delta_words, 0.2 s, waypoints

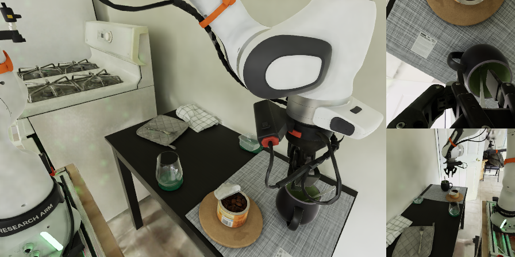R 235 329 304, 11 99 -1, 23 -2 97, 35. Camera 518, 0 53 85, 100 -1 0

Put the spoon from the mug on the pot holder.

R right 41 up 4 near 4 tipnear 2 cw 10 open 1
